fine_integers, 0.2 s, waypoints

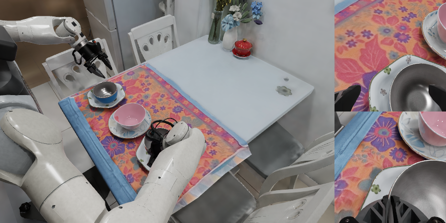R 305 -211 110, -14 60 -79, 93 35 10, 4. L 406 296 140, 29 -56 -78, -81 -58 11, 79. Camera 66 -593 832, 43 52 -74, 77 -64 0
30548,-21085,11010,-14356,-21619,-6069,404,40578,29561,13969,23676,-11643,7550,7863

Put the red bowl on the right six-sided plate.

30504,-20987,9635,-14441,-21569,-6106,0,40604,29576,13991,23684,-11652,7542,7975
